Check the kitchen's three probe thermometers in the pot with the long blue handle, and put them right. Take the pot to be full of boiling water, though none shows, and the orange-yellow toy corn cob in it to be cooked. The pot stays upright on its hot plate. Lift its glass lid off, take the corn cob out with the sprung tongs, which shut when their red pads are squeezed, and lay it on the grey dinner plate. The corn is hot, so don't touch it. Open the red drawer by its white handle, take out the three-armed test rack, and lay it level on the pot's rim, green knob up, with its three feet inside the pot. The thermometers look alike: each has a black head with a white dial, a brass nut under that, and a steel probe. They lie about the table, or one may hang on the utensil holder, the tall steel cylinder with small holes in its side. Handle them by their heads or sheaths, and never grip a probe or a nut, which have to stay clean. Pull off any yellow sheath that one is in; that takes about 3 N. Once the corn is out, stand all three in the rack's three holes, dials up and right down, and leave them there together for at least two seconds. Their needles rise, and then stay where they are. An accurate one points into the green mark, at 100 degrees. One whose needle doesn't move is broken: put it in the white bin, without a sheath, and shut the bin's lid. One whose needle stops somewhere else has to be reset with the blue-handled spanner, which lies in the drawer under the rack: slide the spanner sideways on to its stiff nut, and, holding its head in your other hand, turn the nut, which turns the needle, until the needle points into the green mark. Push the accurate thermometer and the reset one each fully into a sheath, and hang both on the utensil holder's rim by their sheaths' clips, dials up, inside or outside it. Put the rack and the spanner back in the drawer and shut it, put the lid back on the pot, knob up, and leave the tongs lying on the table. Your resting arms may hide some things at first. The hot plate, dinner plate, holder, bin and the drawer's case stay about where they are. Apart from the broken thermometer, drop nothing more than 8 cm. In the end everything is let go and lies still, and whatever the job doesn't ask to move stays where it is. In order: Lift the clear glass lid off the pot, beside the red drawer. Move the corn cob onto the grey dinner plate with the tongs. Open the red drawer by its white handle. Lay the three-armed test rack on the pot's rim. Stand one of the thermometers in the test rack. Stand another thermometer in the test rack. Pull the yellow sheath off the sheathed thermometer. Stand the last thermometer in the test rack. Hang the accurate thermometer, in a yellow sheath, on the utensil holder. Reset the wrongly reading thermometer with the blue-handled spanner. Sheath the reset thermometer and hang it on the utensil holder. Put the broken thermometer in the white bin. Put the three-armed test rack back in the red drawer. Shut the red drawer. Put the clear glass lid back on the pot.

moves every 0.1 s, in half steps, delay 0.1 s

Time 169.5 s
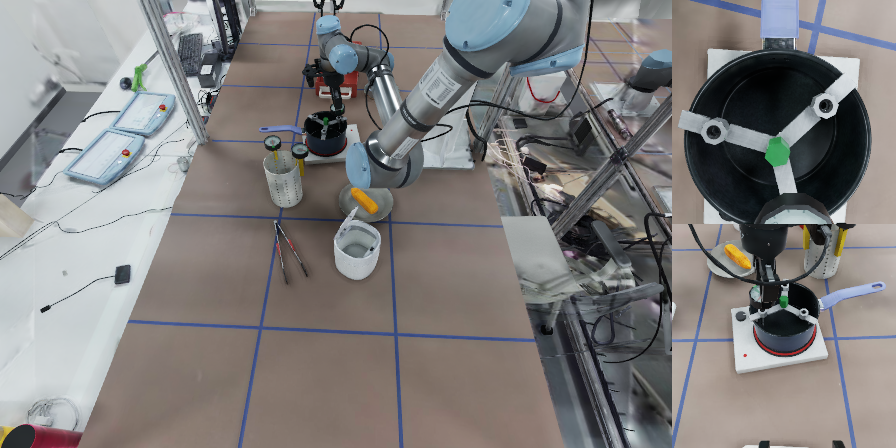C555 R485661609496584446400499505045 L494704532510599504483498598056

L490388499
L490388499
L492412499
L494438499
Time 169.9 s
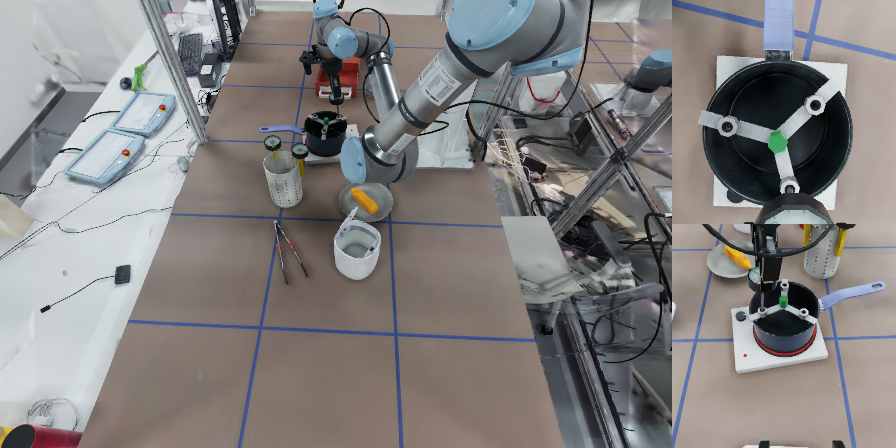C555 R485661609496584446400499505045 L493691532510599505483497598056

L494462501
L496478500
L496486502
L496490502
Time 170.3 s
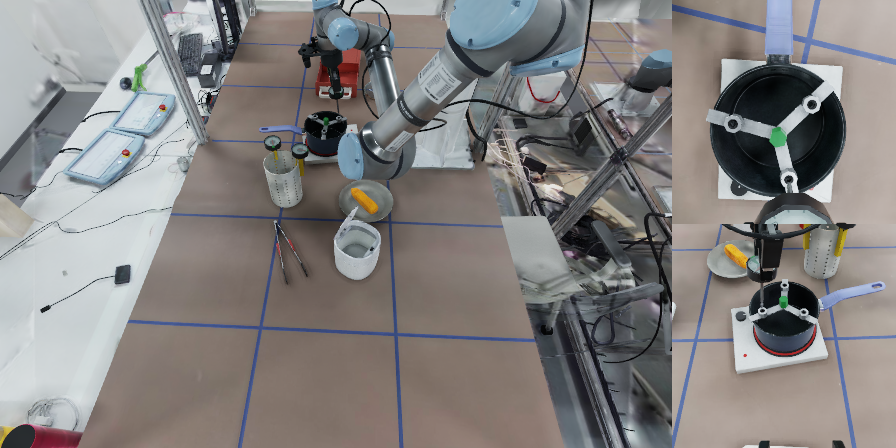C555 R485661609496584446400499505045 L493688532510599505483497598056

L496492502
L496494500
hold
hold
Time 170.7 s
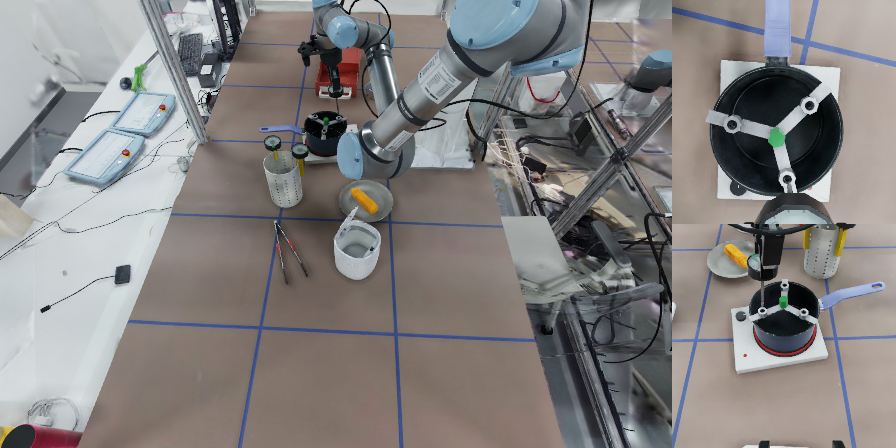C555 R485661609496584446400499505045 L493686532510599505483497598056

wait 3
L505470487500502500490
L510438475500504500490
L525436423498512502490
L539446376498520502490
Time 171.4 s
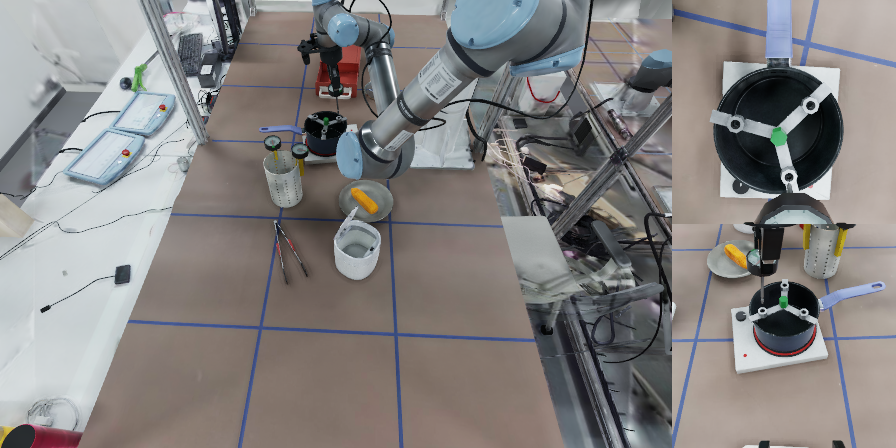C555 R485661609496584446400499505045 L493682530510599505484497599056

L551464335498528502490
L558480306498532502490
L561486291498534502490
L564490285498534502490
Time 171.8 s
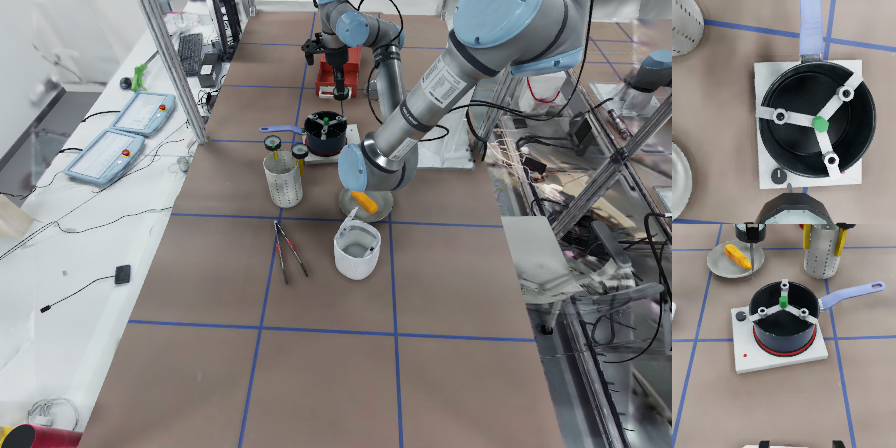C555 R485661609496584446400499505045 L499678510509599503496497600056

L564490283496534502490
L566490283496534502490
L566490283496534502490
L566490281496534502490
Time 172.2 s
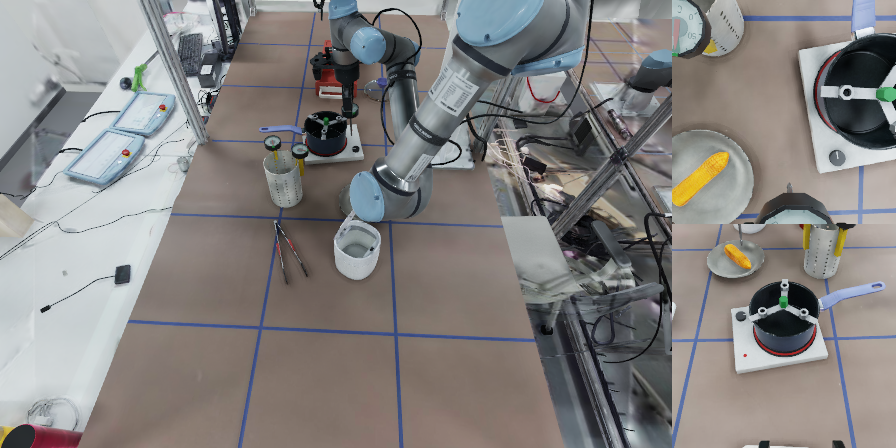C555 R485661609496584446400499505045 L507677484509600501510498599056

L566490281498534502490
L566490281498536502490
L564490283498536502490
L562492283498536504490
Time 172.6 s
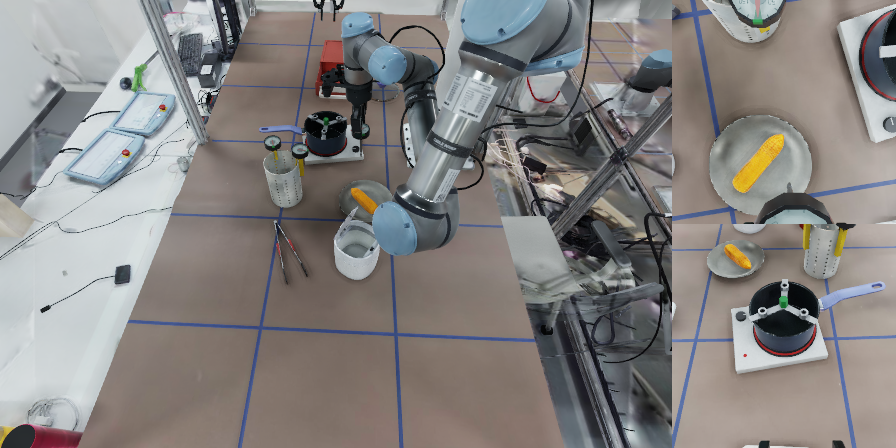C555 R485661609496584446400499505045 L514676458508600499524499597056

L553492296500532504490
L546494307501530506490
L538496326503526508490
L531496338503524508490
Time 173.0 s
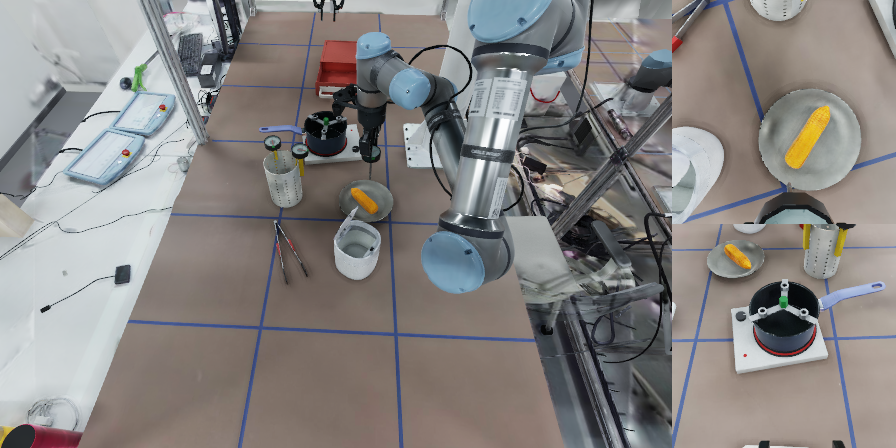C555 R485661609496584446400499505045 L520675434505600498537500593056

L522498347503522508490
L517500354503520510490
L513502356505520510490
L509502357505518512490
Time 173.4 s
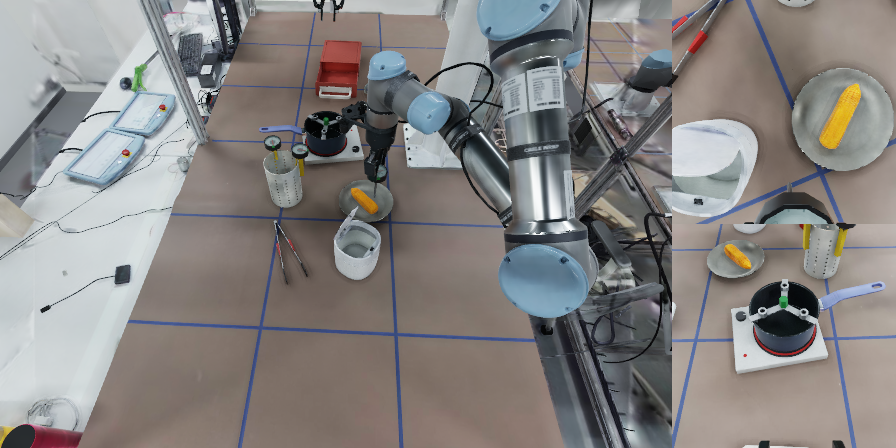C555 R485661609496584446400499505045 L523675415501600499545500589056

L501510359507518515490
L493516360510518517490
L482524375512516521490
L476530390514514525490
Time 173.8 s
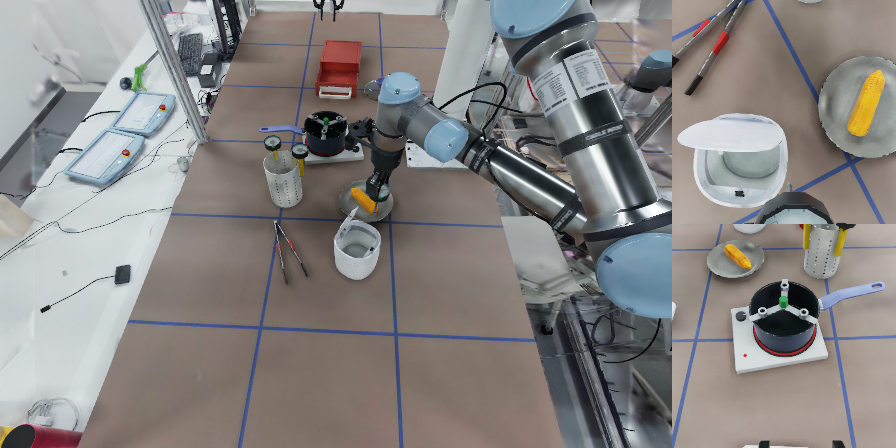C555 R485661609496584446400499505045 L522676399495600503552500585056

L465536407519512528490
L458542420519512530490
L467534443516508523490
L478524462512506517490
